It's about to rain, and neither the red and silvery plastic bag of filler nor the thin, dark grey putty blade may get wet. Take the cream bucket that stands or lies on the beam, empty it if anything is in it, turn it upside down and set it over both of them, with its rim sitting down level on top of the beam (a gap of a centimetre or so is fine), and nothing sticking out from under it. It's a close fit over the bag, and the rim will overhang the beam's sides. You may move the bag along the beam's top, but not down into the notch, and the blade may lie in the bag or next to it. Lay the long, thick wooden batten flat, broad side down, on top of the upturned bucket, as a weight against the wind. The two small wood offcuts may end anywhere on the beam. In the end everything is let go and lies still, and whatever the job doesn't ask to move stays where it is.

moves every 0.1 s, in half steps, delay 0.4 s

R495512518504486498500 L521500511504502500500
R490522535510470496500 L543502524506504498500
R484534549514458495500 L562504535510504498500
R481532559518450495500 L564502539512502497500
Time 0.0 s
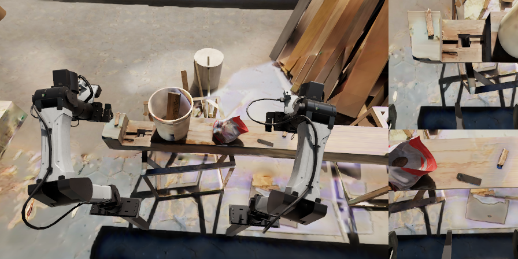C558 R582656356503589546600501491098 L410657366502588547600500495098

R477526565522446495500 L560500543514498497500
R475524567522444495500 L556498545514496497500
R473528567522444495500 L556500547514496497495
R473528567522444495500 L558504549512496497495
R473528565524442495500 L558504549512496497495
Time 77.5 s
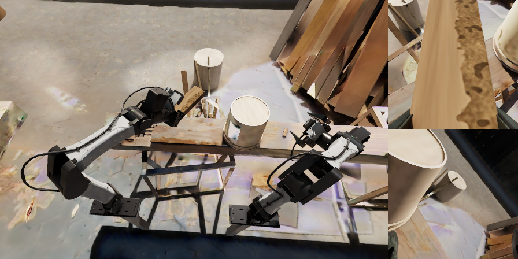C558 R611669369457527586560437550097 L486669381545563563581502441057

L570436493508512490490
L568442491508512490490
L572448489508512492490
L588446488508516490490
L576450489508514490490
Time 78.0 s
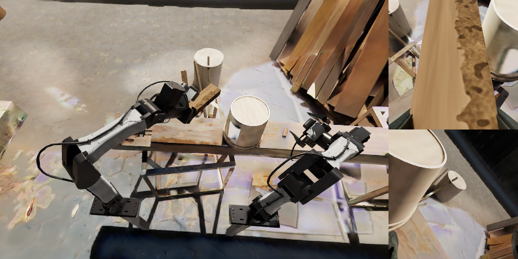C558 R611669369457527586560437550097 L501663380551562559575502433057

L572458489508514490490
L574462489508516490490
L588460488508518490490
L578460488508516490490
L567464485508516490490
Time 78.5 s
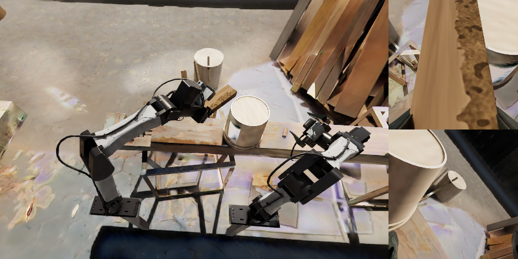C558 R611669369457527586560437550097 L515662379556563554569501427057

L553464486508514490490
L550462490510512490490
L548460492509512488490
L544460490509510488490
L538456490509510488490
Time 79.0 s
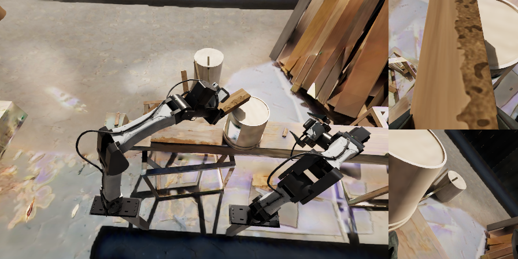C558 R611669369457527586560437550097 L528664378560563549563501422057

L534452492509508488490
L534450492509508488490
L532452493507508488490
L532456491507508488490
L526458489507508488490
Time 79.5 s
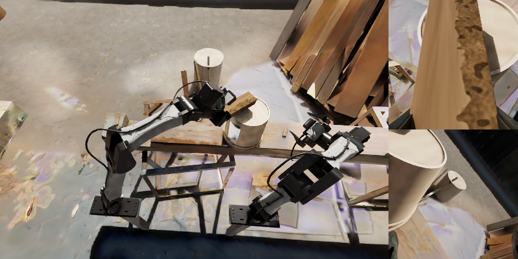C558 R611669369457527586560437550097 L535666377562564546559501419057

L520456489508506490490
L518452491507506488490
L516452493507504488490
L514452493507504488490
L514454493507504488490
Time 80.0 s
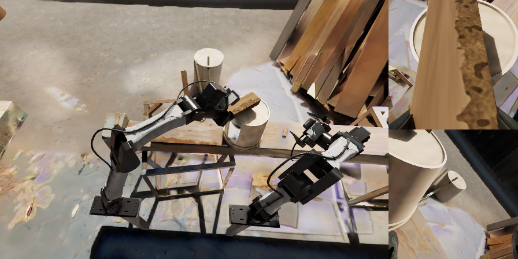C558 R611669369457527586560437550097 L538667377563563545557501418057

L514456493508504490490
L510466496508504492490
L506474500506502494490
L502484502
L498488502
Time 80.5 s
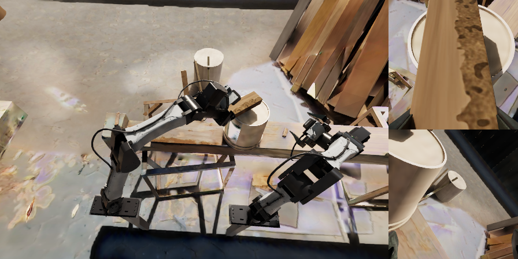C558 R611669369457527586560437550097 L539665376564562545557501418057

L498488502
L498492502
L498492502
L498494502
L498494502
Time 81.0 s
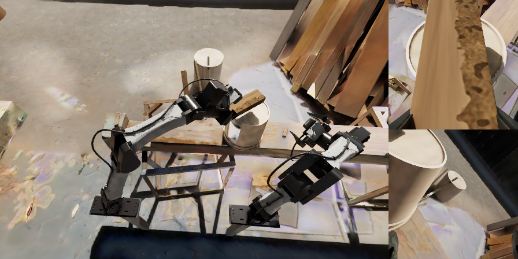C558 R611669369457527586560437550097 L540662376567559545555501417057

L498494502
L498494502
L498496500
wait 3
L519516513
L541532524
L541534524
L547562526
L545580522494500508490
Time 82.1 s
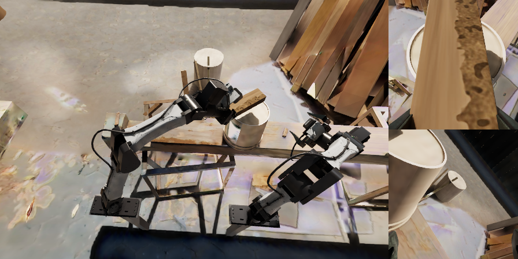C558 R611669369457527586560437550097 L540661376567559545555501417057

L545576522494500508490
L533562515494500506490
L524556507496500506490
L520552503496500504490
L520552505
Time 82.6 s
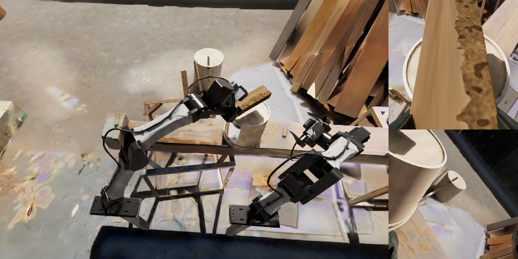C558 R611669369457527586560437550097 L547663380569556546555501417057

L520558505496500504490
L520570503494500506490
L518578503492500508490
L516586501492500510490
L516586501492500510490
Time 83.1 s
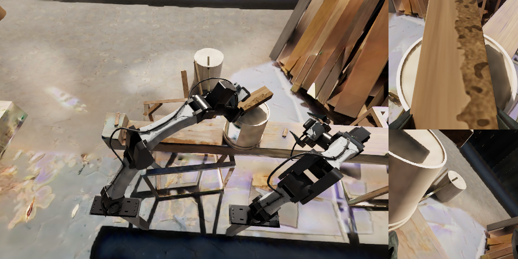C558 R611669369457527586560437550097 L550665382569555547555501417057

L514578499492500510490
L512566499492500508490
L510560498494500508490
L510558498494500508490
L508560498492500508490
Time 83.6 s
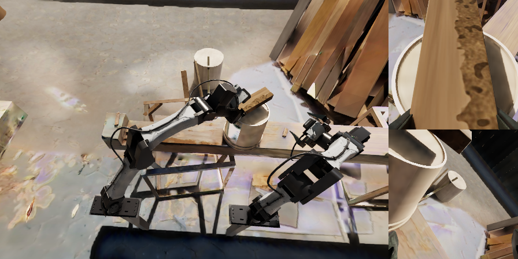C558 R611669369457527586560437550097 L552668383570555547555501417057

L508556498492500508490
L508554498492500508490
L506544498494500508490
L502524496
L498504498
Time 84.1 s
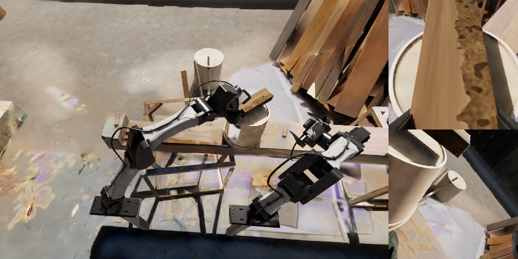C558 R611669369457527586560437550097 L552670383569555547555501417057

L496506498
L496506498
L496504500
L496504500
L496504500
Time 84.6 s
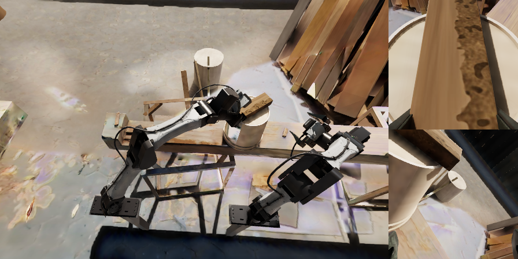C558 R611669369457527586560437550097 L554676383568557545555501416057

L496504498
L496504500
L496504500
L496504498
L496504500
L496504500
L496504498
L496504498
L496504500
L496504500
L496504500
L496504500500500502530
L496504500500500502530
L498504500500500502526
hold
L504494502
L504494502
L481462487
L457430472
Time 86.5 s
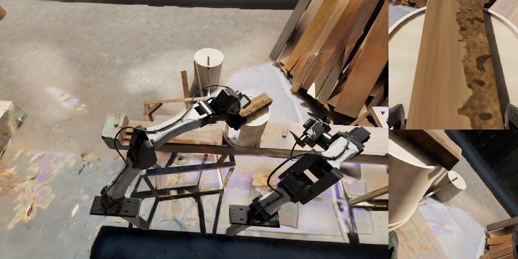C558 R611669369457527586560437550097 L553677383567560545555501417085

L430402455
L413376444504500494500
L411378444504500492500
L420402448504500494500
L430440453
L452476466
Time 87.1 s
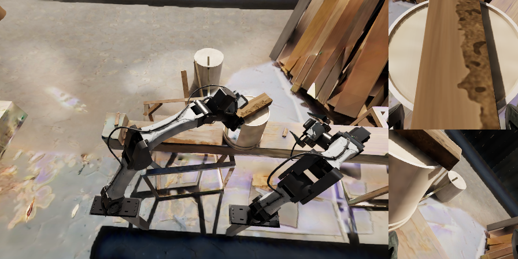C558 R611669369457527586560437550097 L547673379566561544555501417085

L461488472
L465486474
L461478472
L463466472
L467462475
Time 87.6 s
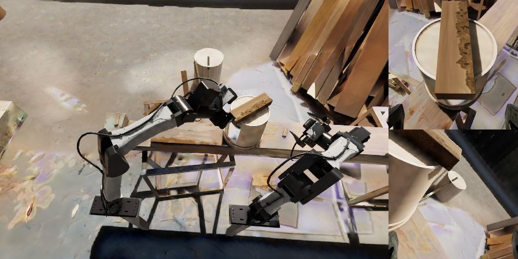C558 R611669369457527586560437550097 L534656371568557546555501417085

L471470477
L475480479
L477486481
L477484481
L477482481
